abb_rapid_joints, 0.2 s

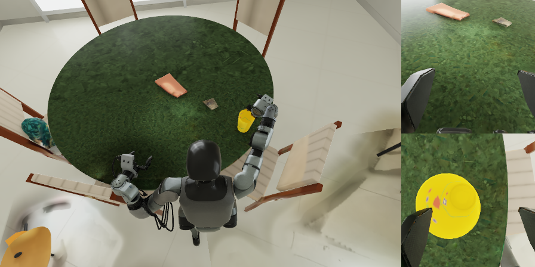R joints -103 -45 -3 76 91 71 -72, 399 -256 178, 37 -14 -92, -64 -76 -14, 81. L joints 10 43 95 -45 -35 84 -79, 156 295 210, 90 -29 -32, -29 -96 5, 82. Camera -175 7 1029, 48 3 -88, 1 -100 -2
T_ROB_R: MoveAbsJ [-102.6,-44.9,-3.1,76.3,91.4,70.8,-71.5], vmax, fine, tool0;
T_ROB_R: g_MoveTo 80.8;
T_ROB_L: MoveAbsJ [10.1,43.0,95.2,-45.2,-34.6,83.8,-78.5], vmax, fine, tool0;
T_ROB_L: g_MoveTo 81.8;

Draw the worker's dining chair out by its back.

T_ROB_R: g_MoveTo 81.8;
T_ROB_L: MoveAbsJ [13.1,40.6,89.1,-45.8,-33.1,77.9,-72.5], vmax, fine, tool0;
